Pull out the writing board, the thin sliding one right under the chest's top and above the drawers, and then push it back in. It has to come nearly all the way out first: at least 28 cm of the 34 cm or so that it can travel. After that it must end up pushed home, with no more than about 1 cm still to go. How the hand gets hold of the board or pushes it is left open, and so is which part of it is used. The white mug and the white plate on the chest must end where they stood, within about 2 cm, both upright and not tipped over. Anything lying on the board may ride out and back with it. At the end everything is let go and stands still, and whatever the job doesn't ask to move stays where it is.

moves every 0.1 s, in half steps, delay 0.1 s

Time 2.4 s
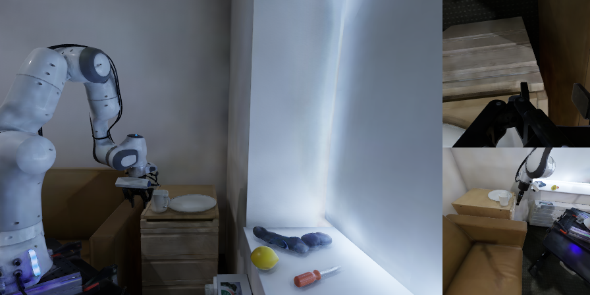C508 R406616551496598520400495505054e385466469

R514542541507486493500
R515534537507488493500
R513528534507490495500
R510524530507490495500
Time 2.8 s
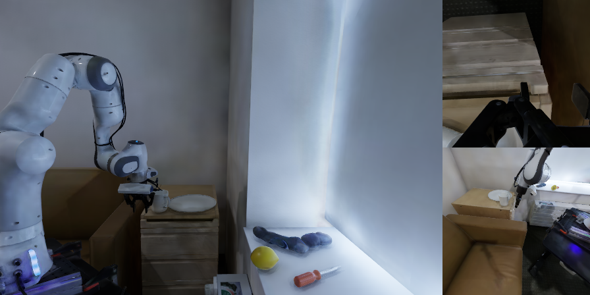C508 R407621554497598521400497500054e388470474

R510520530507492495500
R510518528507492495500
R510518526505492495500
R508514526505492497500
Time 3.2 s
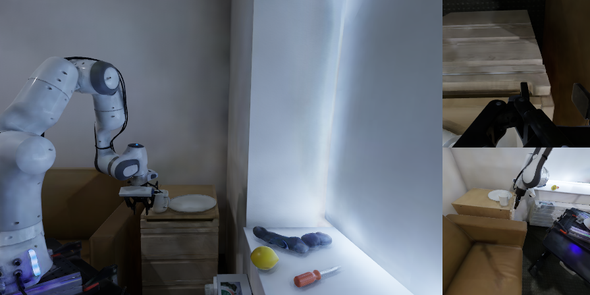C508 R407624556497598522400498498054e389473476

R509510522505494497500
R509506520505494497500
R507502517505496497500
R507500517505496497500
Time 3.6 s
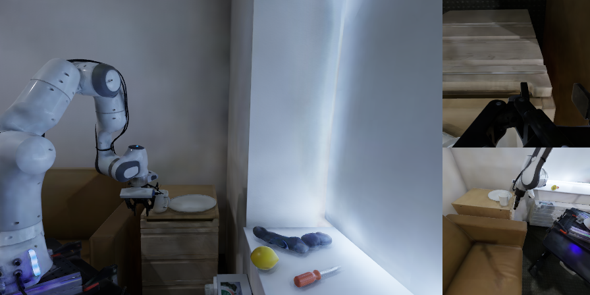C508 R407626556497598521400498496054e389474477

R507498517505496497500
R508498515505496497500
R506500513
R505502509
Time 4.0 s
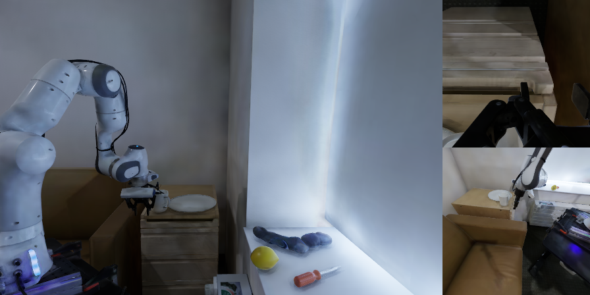C508 R408625558498597523400499495054e389475478

R503502505
hold
hold
hold
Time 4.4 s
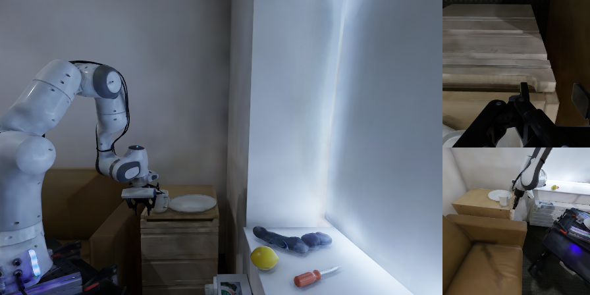C508 R408626559499597523400500494054e390475478

hold
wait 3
R497516508
R496528516
R495534519
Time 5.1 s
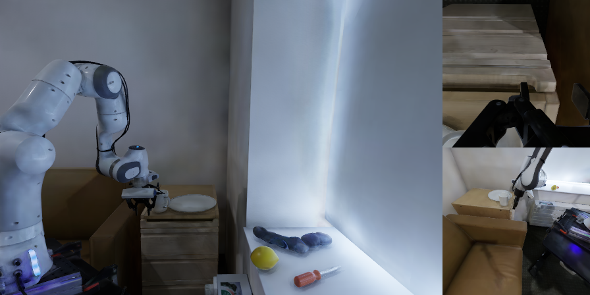C508 R408626559498597523400499494054e390476479

R497538522
R497536522
R497532522
R497528520
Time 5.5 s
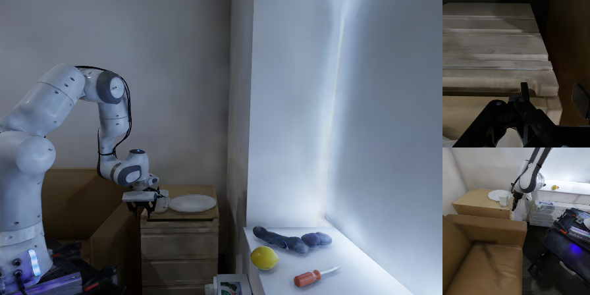C508 R407631561498597523400499494054e391480481

R499522518
R500520516
R502518514
R502518514
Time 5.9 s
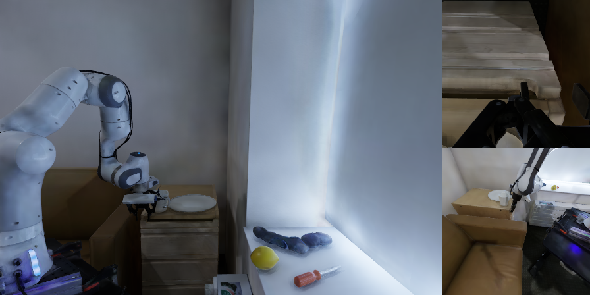C508 R407634563497597524400499494054e392483483

R502514512
R501510508
R501506506
R502504502
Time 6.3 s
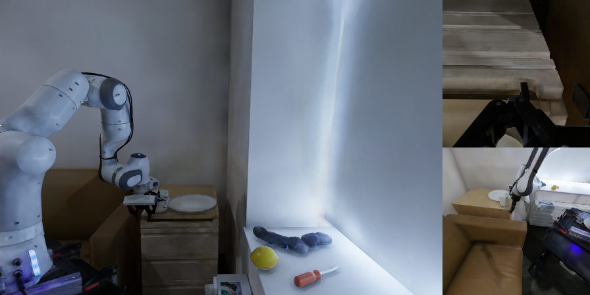C508 R407635564497597524400498494054e392484484

R502504502
R504504503
hold
hold
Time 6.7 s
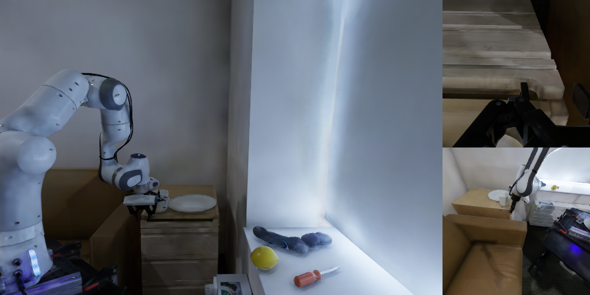C508 R407636564498597524400499493054e391485485

hold
hold
hold
hold
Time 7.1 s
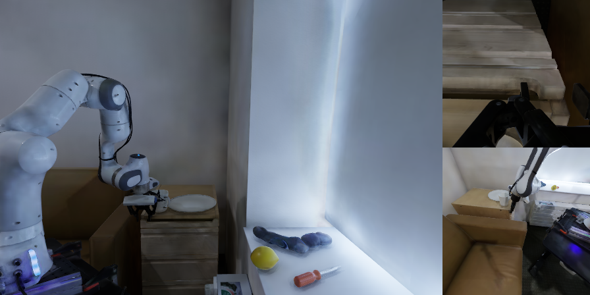C508 R407636565499597523400500494054e390485485

hold
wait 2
R498498498500500500460
R498498498500500500460
R498498498500500500460
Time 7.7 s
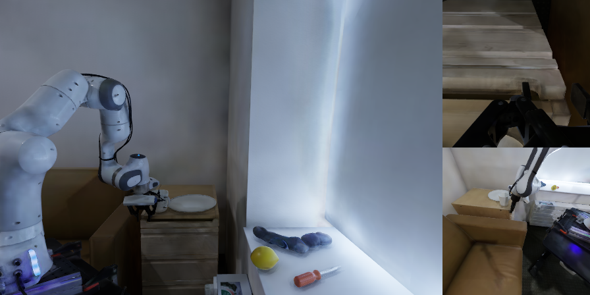C508 R407636565499597523400500495041e390485485

R498498498500500500460
R498500484500498500466
R498500471500498500465
R501500441500498500465
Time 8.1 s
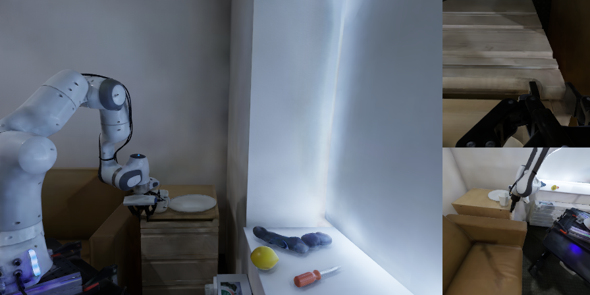C508 R407636565499597524400500495035e391485485

R503500411
R504500383
R505500363493498503490
R506500353493498503490
